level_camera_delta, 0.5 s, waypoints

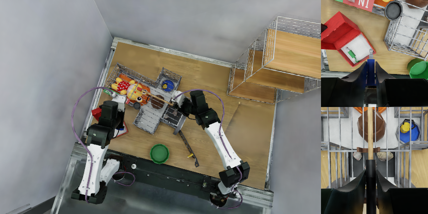R 97 958 189, -66 68 32, 45 1 89, 18. L -198 889 116, 9 88 48, 98 0 -19, 14. Camera 1117, 0 98 19, 100 0 0

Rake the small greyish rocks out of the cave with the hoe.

R500464491498499500482 L540485509519552496486
